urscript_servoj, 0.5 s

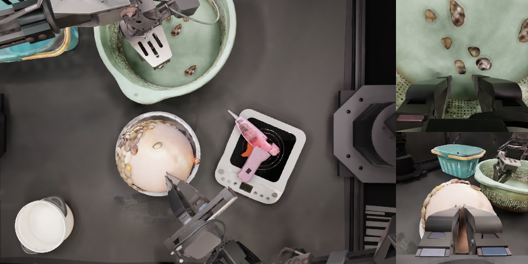R joints 40 23 24 -84 78 136, -82 -36 137, 72 66 -22, 68 -73 0, 2. L joints 22 36 -16 1 76 -13, 184 31 46, -7 11 -99, -85 -53 1, 26. Camera 22 -132 689, -3 8 -100, 0 -100 -8
servoj([0.6957, 0.4026, 0.4244, -1.4650, 1.3666, 2.3792]) # right
rq_move(247) # right
servoj([0.3834, 0.6334, -0.2834, 0.0140, 1.3216, -0.2238]) # left
rq_move(153) # left

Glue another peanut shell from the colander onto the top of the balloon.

rq_move(249) # right
servoj([0.3852, 0.6745, -0.2650, 0.0138, 1.2891, -0.2187]) # left
rq_move(148) # left
